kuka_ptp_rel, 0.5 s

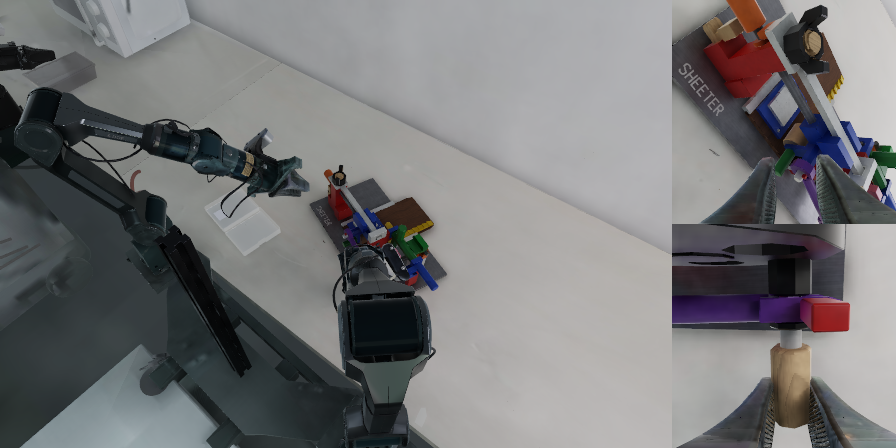R joints 45 92 -38 0 29 67, 198 -114 50, 18 11 -98, -34 -93 -17, 19. L joints -33 68 -31 13 10 -87, 260 118 174, 62 -42 -67, 36 -60 71, 24. Camera -153 -356 907, 44 39 -81, 67 -75 0

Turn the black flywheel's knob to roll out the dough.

R: PTP_REL {A1 1.16, A2 3.06, A3 -2.08, A4 -0.54, A5 -0.97, A6 1.65}
R: GRIP(0.0)
L: GRIP(24.5)
